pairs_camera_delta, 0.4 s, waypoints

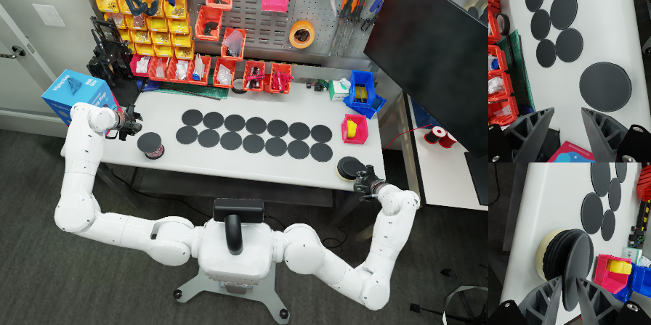R 509 57 1240, -12 -28 95, -10 -95 -29, 16. L -445 -162 1193, 18 -3 98, -32 94 9, 32. Camera 1202, 2 -48 -88

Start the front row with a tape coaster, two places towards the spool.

R: position x=+0 y=-37 z=-28 rotation rx=+0.1 ry=+0.7 rz=+0.3 grip=-16 | L: position x=+0 y=+0 z=+0 grip=+1
